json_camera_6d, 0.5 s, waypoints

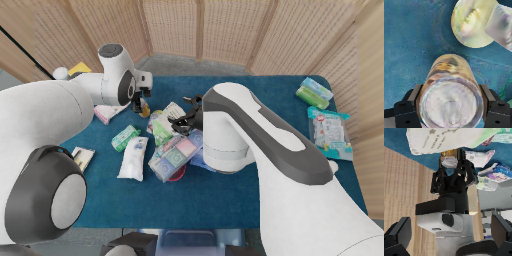R -43 -60 630, -70 -28 66, -58 76 -29, 75. L -229 -104 862, 1 37 93, 7 93 -37, 50. Camera 848, -1 -36 -93
{"right": {"position": [-0.043, -0.060, 0.630], "rotation": [0.414, 0.588, 0.695, -0.584, 0.757, -0.293], "gripper": 0.075}, "left": {"position": [-0.229, -0.104, 0.862], "rotation": [0.998, -0.065, 0.015, 0.066, 0.928, -0.366], "gripper": 0.050}}

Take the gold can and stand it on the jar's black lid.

{"right": {"position": [-0.044, -0.060, 0.630], "rotation": [0.413, 0.588, 0.696, -0.584, 0.757, -0.293], "gripper": 0.075}, "left": {"position": [-0.217, -0.158, 0.702], "rotation": [0.941, 0.314, -0.126, -0.338, 0.875, -0.346], "gripper": 0.010}}
